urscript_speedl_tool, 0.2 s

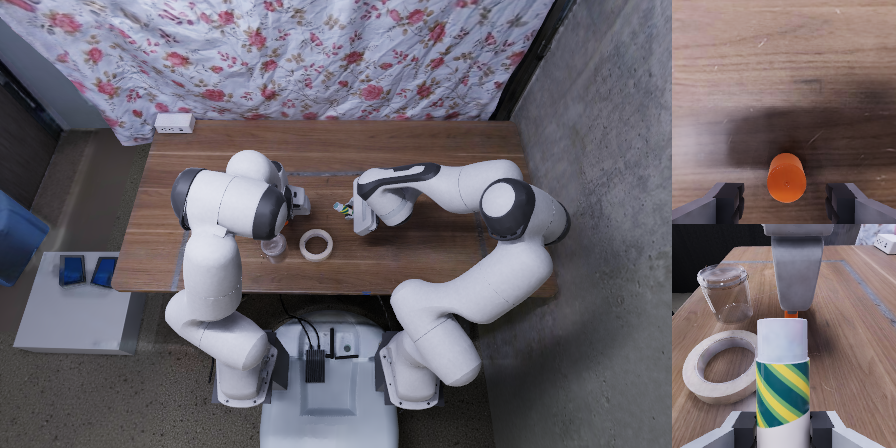R 32 1150 636, -71 70 1, 1 0 100, 26. L -197 1209 652, 0 100 0, 100 0 -1, 46. Camera 1257, -1 89 46, 100 1 0

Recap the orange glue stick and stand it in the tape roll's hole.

speedl(in_tool([0.000, 0.000, 0.000, 0.00, 0.00, 0.00]), a=5) # right
rq_move(205) # right
speedl(in_tool([0.003, 0.009, 0.075, 0.00, 0.00, 0.00]), a=5) # left
rq_move(106) # left
